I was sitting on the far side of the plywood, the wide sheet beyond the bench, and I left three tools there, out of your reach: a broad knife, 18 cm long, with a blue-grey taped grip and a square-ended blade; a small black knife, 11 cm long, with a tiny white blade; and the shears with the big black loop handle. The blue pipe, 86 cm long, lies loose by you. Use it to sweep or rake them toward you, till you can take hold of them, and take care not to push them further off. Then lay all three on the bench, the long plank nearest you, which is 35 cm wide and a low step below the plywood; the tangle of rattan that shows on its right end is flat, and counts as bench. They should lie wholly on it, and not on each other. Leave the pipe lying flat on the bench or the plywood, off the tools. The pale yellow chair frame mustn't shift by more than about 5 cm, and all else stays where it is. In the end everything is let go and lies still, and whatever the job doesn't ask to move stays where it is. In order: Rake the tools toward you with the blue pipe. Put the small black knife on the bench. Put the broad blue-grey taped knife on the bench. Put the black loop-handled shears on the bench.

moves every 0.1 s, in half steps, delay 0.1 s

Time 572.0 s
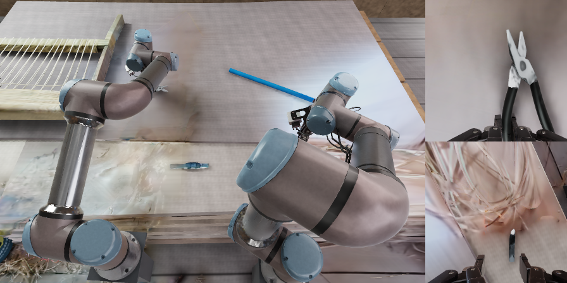C557 R591708390487599506455500411048 L419756507487599502484500401013

L498418440
L495442389
L496464347
L496482313
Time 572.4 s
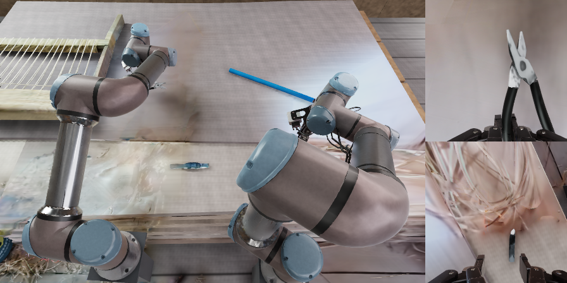C557 R591708390487599506455500411048 L418747500487599502484500401013

L496496291
L493502277
L493506271
L493508269
